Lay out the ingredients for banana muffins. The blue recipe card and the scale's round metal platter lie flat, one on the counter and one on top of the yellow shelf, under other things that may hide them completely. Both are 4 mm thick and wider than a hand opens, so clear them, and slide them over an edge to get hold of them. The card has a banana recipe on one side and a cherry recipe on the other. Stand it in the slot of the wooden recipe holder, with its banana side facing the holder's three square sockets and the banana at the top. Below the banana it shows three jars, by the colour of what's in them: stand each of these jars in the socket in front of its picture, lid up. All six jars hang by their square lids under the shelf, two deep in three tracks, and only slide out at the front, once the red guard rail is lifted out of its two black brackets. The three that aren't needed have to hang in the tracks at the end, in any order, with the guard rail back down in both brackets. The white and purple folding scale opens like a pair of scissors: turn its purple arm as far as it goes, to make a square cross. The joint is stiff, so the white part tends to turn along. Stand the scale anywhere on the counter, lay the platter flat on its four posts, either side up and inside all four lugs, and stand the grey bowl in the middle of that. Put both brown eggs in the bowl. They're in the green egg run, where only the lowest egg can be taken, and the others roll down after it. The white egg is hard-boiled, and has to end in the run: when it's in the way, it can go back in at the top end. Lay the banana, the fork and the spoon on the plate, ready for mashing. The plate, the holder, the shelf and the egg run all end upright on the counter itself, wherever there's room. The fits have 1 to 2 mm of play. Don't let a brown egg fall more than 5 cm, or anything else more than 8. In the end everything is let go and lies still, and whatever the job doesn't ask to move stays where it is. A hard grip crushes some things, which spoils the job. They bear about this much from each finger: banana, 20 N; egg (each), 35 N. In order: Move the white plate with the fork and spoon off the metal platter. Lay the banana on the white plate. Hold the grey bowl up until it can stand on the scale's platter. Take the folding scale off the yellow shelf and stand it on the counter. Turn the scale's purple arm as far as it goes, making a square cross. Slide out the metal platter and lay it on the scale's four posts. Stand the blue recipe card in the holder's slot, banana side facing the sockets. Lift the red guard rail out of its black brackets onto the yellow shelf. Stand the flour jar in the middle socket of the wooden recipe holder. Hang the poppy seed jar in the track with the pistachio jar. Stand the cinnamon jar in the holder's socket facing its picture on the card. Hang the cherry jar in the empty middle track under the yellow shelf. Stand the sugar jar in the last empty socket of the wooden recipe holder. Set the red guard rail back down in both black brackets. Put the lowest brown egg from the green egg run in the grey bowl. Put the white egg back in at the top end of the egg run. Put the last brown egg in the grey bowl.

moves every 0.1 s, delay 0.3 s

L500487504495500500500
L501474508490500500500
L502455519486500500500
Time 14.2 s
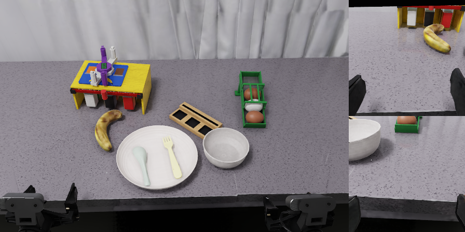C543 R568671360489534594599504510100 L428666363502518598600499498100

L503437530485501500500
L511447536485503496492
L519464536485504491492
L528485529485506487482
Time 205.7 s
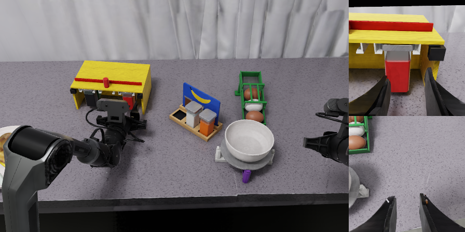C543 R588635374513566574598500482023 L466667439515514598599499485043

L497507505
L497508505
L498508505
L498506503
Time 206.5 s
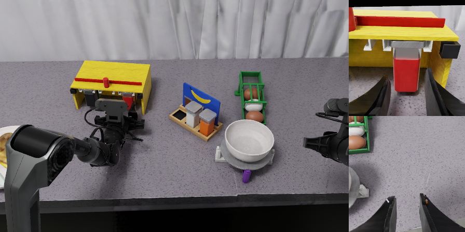C543 R588635374513566574598500482023 L463669441512515598599500488043

hold
L501500504
L501500508
L501500511
L502500513
L502500513
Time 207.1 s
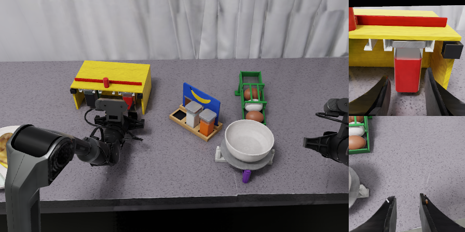C543 R588635374513566574598500482023 L463669442512515598599500488043

L502499512
L502499508
L502498507
L502498507
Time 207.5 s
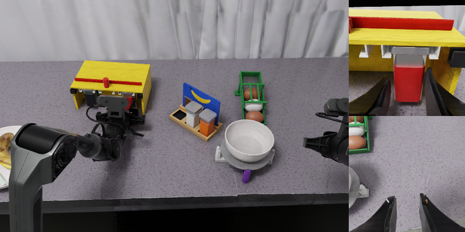C543 R588635374513566574598500482023 L464670446512515598599499488043

L502497508
L502497509
L501496506
L501497503
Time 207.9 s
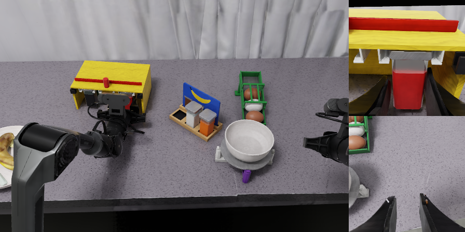C543 R588635374513566574598500482023 L464670449512515598599499488043

L501497500
L501496500
L501496500
L501496500
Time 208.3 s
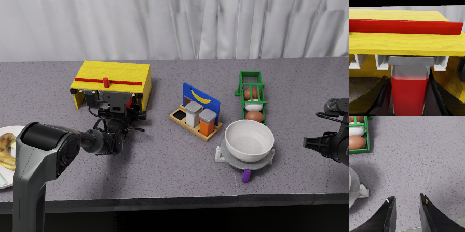C543 R588635374513566574598500482023 L464670451512516598599500488043

L501496500
L501496500
L500496500
L500497500
L500497499
L500497499
L500498500
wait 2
L500500500500499499460
L500500500500499499460
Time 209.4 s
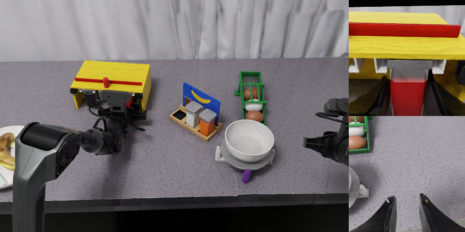C543 R588635374513566574598500482023 L464670451512515598599500488043

L500500500500499500469
L499500500500499500469
L499500500500499500469
L500501496
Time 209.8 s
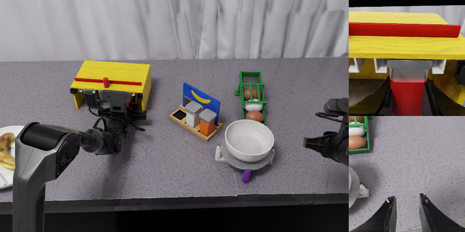C543 R588635374513566574598500482023 L464670451512515598599500488032

L501502492
L501502486
L500502482
L499502480
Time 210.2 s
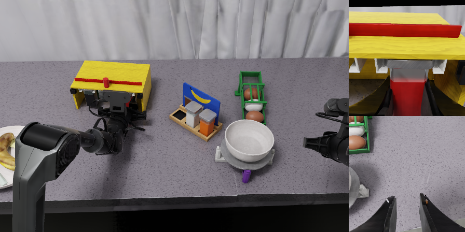C543 R588635374513566574598500482023 L464670451511515598599500488032

L499503480
L499502478
L499502476500501500490
L493493476
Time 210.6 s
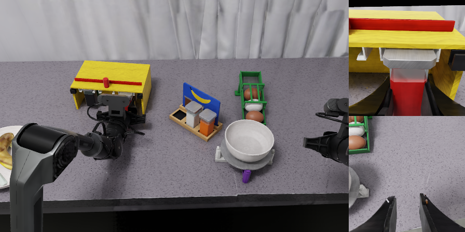C543 R588635374513566574598500482023 L463670445511515598599500489032

L488482478
L478481488
L472487496
L471497501
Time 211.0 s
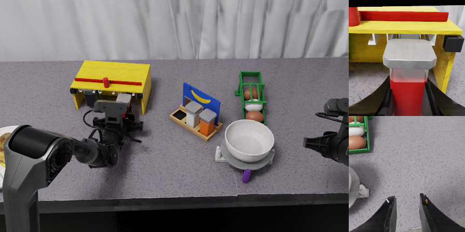C543 R588635374513566574598500482023 L462668438511517598599501489032

L477502501
L486503500
L491506500
L493510500
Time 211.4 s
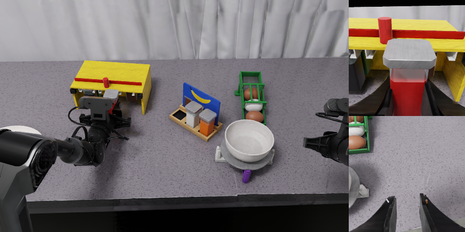C543 R588635374513566574598500482023 L452664438511515598599500489032

L494511500
L494512500
L495513500
L495513500
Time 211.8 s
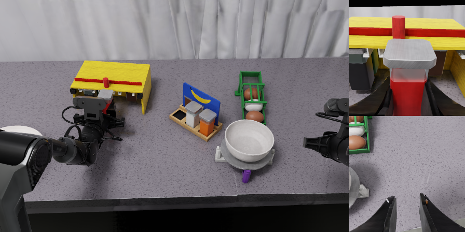C543 R588635374513566574598500482023 L449665438511516598599500488032

L494513501
L496510500
L497507500
L499505499
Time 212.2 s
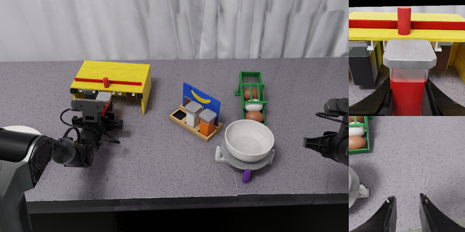C543 R588635374513566574598500482023 L448667438512516598599500488032

L499505499
L499505499
L499505500
L499504500
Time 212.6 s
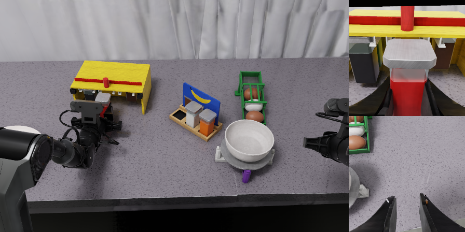C543 R588635374513566574598500482023 L447668438512516598599500488032

L500502500
hold
hold
hold
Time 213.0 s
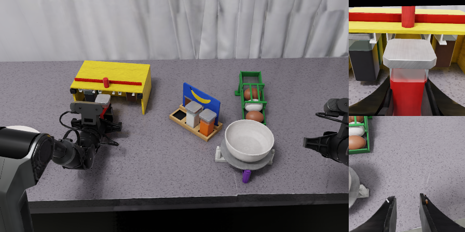C543 R588635374513566574598500482023 L447669438512516598599500488032

L501501503
L501501506
L501501507
L502498509
L502497510
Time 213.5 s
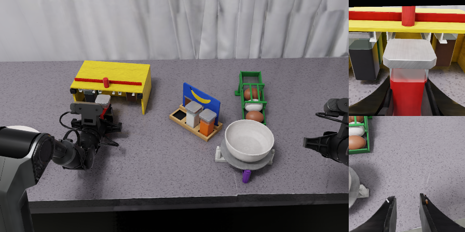C543 R588635374513566574598500482023 L447670438512516598599500488032

L501496510500499500490
L501496507
L501497505
L500497503
